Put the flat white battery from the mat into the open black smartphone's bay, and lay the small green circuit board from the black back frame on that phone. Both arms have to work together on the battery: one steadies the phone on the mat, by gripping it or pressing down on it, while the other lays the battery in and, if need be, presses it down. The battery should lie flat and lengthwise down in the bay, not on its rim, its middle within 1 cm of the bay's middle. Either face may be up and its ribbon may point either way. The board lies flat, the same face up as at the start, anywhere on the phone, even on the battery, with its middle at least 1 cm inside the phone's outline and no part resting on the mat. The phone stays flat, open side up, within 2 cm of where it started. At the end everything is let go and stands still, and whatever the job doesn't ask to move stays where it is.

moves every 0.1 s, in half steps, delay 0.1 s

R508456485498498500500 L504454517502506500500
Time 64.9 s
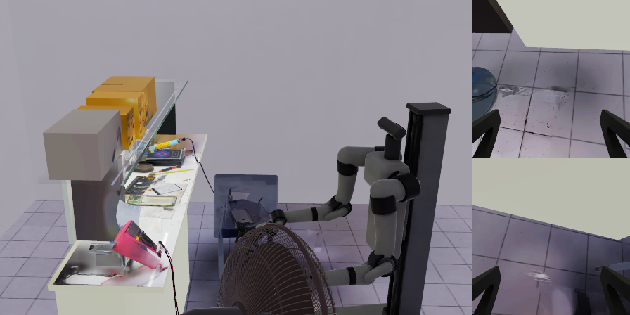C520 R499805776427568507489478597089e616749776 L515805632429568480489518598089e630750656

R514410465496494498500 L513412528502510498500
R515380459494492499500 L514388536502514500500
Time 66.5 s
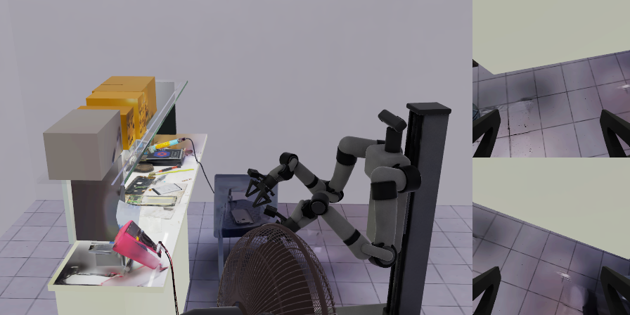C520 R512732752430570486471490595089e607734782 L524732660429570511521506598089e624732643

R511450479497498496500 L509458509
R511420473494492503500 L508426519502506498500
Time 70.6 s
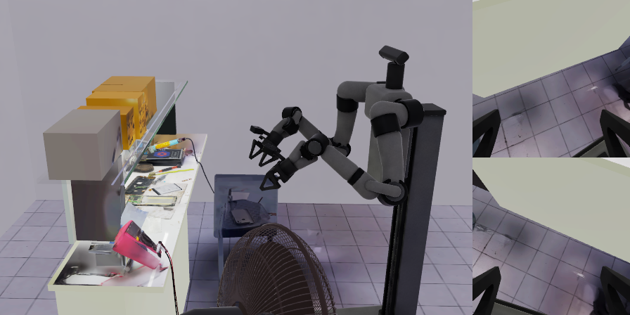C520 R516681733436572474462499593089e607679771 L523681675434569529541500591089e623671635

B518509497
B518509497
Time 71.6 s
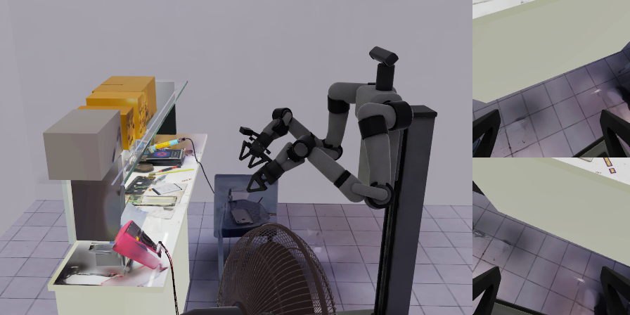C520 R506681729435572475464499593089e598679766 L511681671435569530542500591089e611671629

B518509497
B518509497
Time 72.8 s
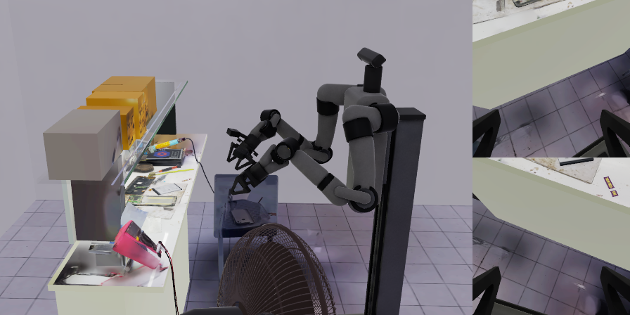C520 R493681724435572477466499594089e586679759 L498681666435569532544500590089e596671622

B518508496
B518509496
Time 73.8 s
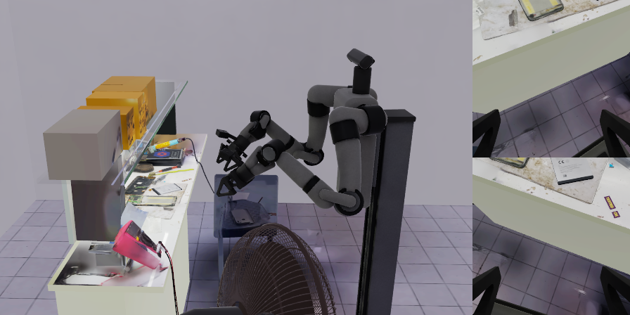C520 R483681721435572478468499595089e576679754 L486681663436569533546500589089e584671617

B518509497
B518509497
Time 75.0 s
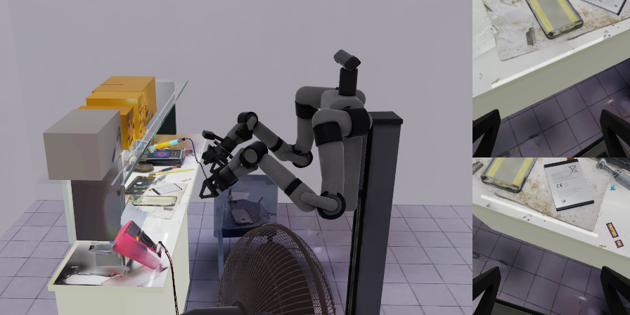C520 R470681717434572479470499595089e564679748 L472681659437569534548500588089e569671611

B518509497
B518509497
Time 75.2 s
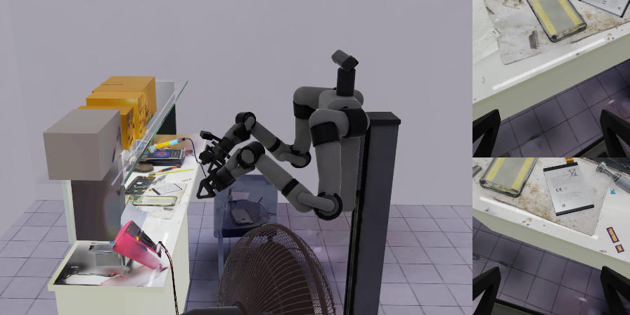C520 R468681716434572480470499595089e562679747 L470681658437569535548500588089e566671610

B518509497
B518508497
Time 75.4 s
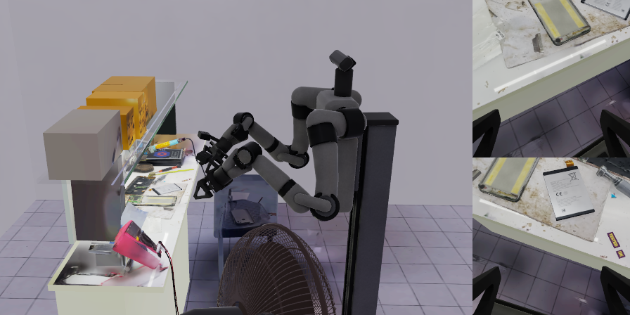C520 R466681715434572480470499595089e560679746 L467681657437569535548500587089e564671609

B518508496
B518508496
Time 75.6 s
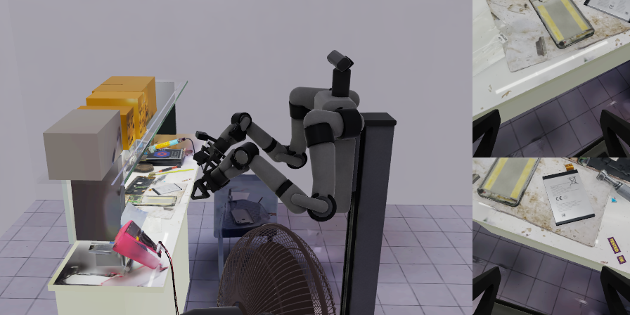C520 R463681715434572480471499596089e558679745 L465681657437569535549500587089e561671608

B518509497
B518509497
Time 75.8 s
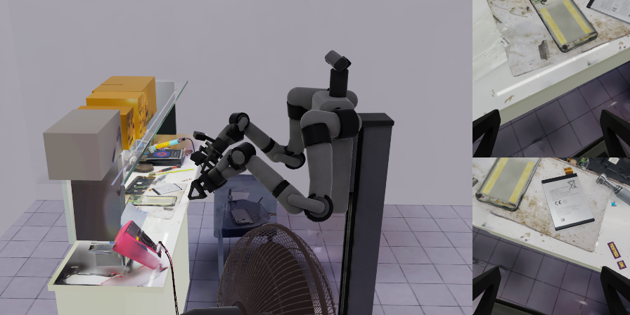C520 R461681714434572480471499596089e556679744 L463681656437569535549500587089e559671607

B518509497
B518509497
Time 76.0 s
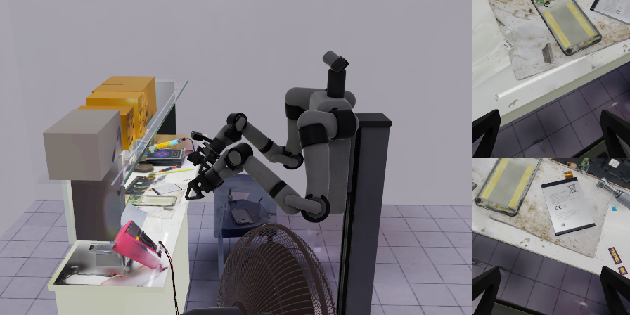C520 R459681714434572481471499596089e554679743 L460681655437569535549500587089e556671606

B518509497
B518509496
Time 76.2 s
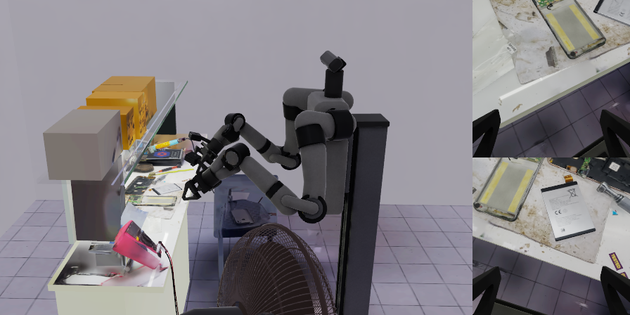C520 R457681713434572481472499596089e552679742 L458681655437569536550500587089e554671605

B518508496
B518508497
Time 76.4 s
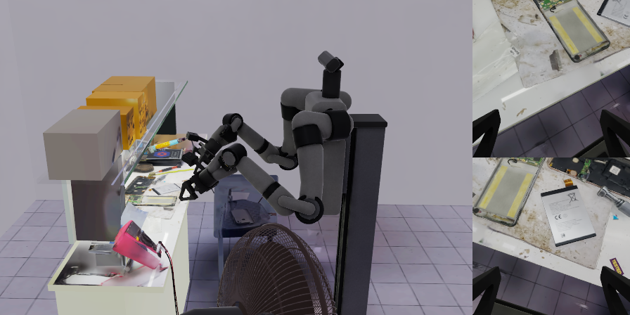C520 R455681712434572481472499596089e550679741 L456681654437569536550500587089e551671604

B518508497
B518509497
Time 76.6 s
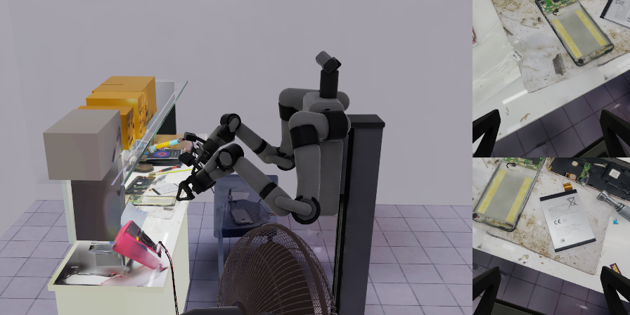C520 R453681712434572481472499596089e548679740 L453681654438569536550500586089e549671603

B518509496
B518509496
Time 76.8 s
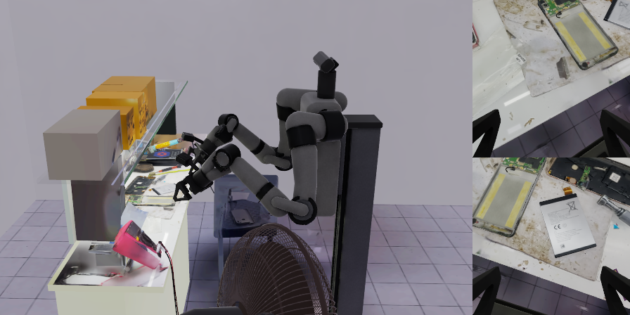C520 R451681711433572482473499596089e546679739 L451681653438569536551500586089e546671602

B518509497
B518509497
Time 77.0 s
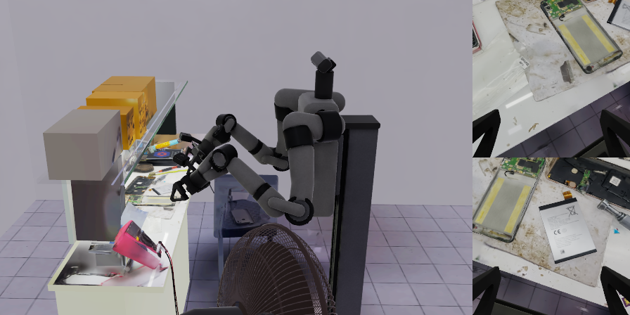C520 R449681711433572482473499596089e544679738 L449681653438569537551500586089e543671601

B518509497
B518509497
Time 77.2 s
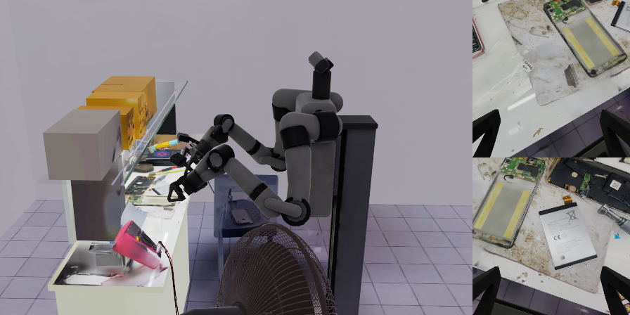C520 R446681710433572482473499596089e542679737 L446681652438569537551500586089e541671600

B518509497
B518508497
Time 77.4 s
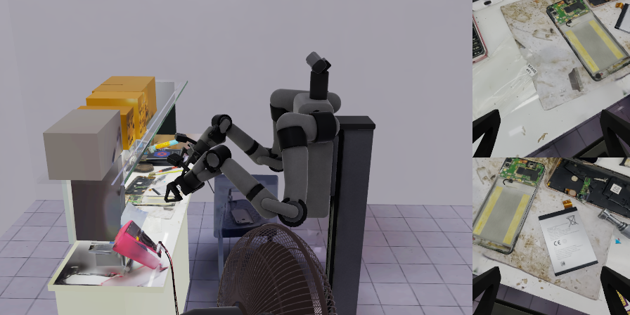C520 R444681710433572482474499596089e540679736 L444681651438569537552500586089e538671599

B514506497
B509504498
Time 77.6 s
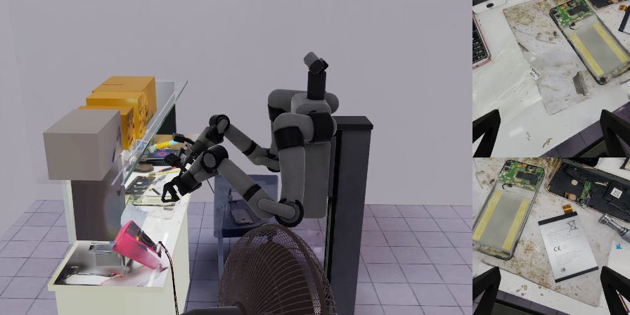C520 R442681709433572483474499597089e538679736 L442681651438569537552500585089e536671598

B505503499
hold
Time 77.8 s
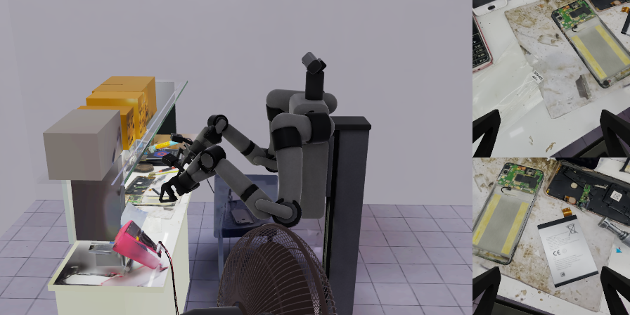C520 R441681709433572483474499597089e537679735 L440681651438569537552500585089e535671598

hold
hold
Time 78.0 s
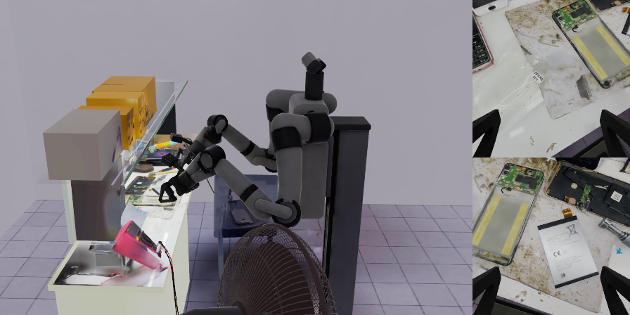C520 R441681709433572483474499597089e536679735 L440681650438569537552500585089e534671598

hold
R492506502500494500500 L476506518502508500483
R484512504500488500500 L453512537502516502483
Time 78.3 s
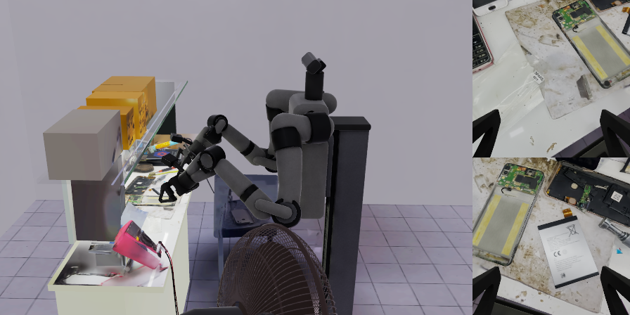C520 R441682708433572482474500596089e536679736 L440681651439569538553500585085e533670597

R480516510500486500500 L441508541500518504491
R478510508500484500500 L439498539500518506483
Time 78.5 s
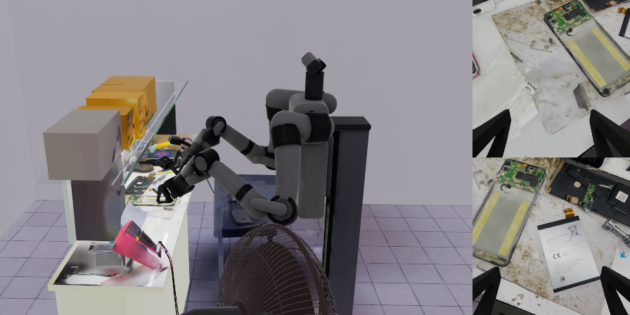C520 R439684709435573479470500595089e536677740 L435684655441569543558498582071e530667596

R478510508502484500500 L439502541502520504483
R478510508502484500500e491468542 L439502541502520504491
